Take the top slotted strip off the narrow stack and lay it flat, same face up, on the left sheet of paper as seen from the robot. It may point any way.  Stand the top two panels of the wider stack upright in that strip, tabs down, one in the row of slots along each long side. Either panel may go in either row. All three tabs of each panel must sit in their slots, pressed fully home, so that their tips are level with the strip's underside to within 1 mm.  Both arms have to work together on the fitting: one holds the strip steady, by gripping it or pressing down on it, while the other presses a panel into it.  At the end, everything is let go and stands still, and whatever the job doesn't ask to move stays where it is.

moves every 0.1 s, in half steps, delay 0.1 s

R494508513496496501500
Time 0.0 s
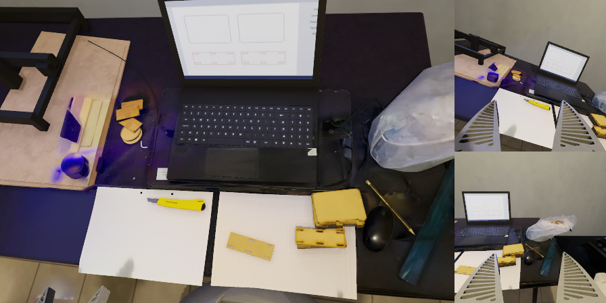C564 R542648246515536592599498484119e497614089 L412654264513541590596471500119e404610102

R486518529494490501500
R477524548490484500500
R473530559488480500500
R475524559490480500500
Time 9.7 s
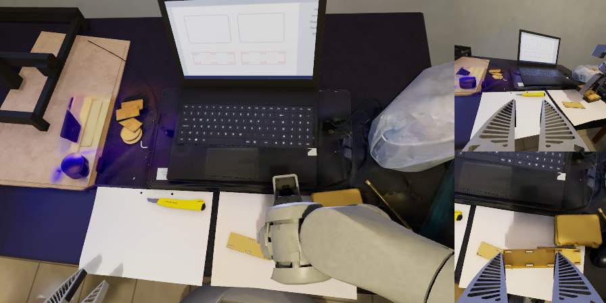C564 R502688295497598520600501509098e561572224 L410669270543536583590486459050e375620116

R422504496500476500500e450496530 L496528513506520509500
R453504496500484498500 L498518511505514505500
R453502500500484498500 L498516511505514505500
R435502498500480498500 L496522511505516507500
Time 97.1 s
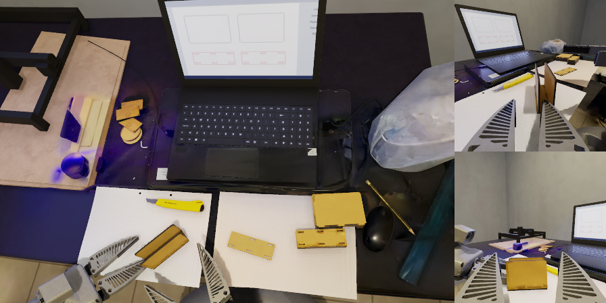C564 R447674275438495578578501562115e558639176 L422699288572536560562508422050e359635161

R500496502 L499508496
L499508496
L499506496
L499506496
L499504496
L499502496
L497496496
L495490497
L489482492
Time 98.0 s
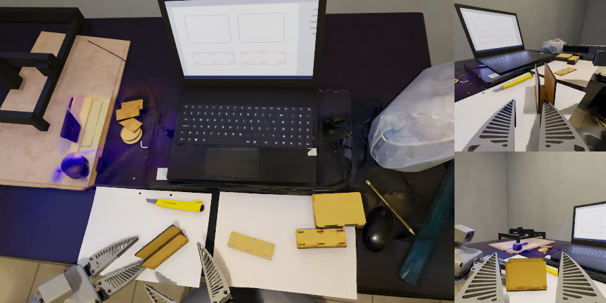C564 R447674276438494578578500562115e558639176 L421699288571537560562507422050e359634160

L484474486
L471468472
L459464462
L461466458
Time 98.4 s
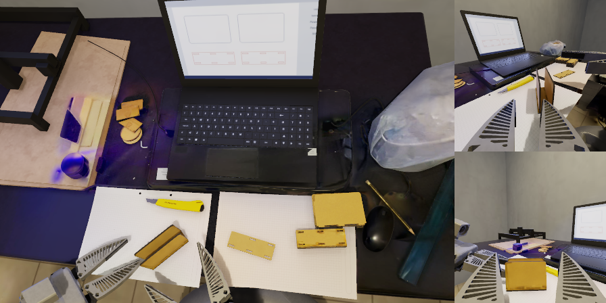C564 R447674276438494578578500562115e558639176 L414691283571537560562508422050e356630155

L465468461
L484480474
L498494488
L502498498
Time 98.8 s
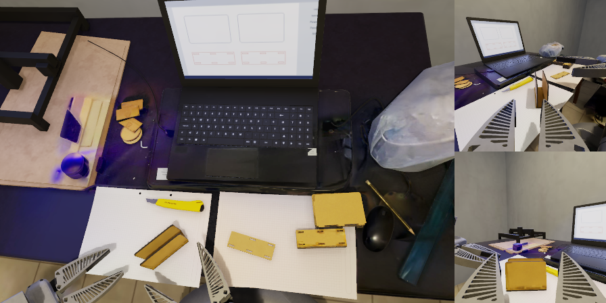C564 R447674276438494578578500562115e558639176 L411688279571537560562507422050e354627151

hold
hold
hold
hold
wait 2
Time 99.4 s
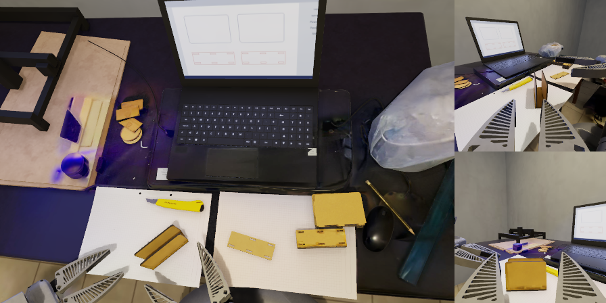C564 R447674276438494578578500562115e558639176 L411688279571537559562507422050e354627151

hold
hold
hold
hold
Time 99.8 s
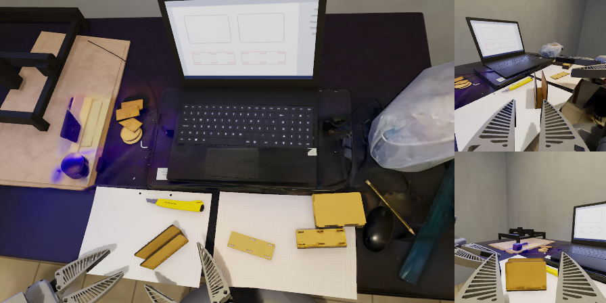C564 R447674276438494578578500562115e558639176 L411688279571537559562507422050e354627151

hold
hold
hold
hold
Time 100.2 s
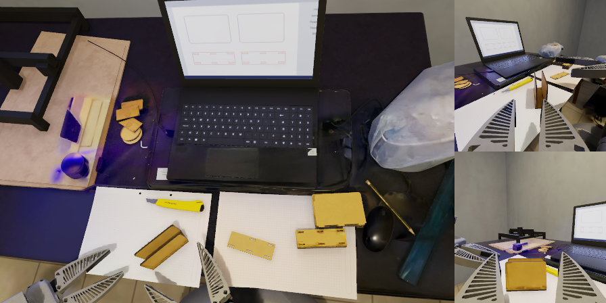C564 R447674276438494578578500562115e558639176 L411688279571537559562507422050e354627151

done
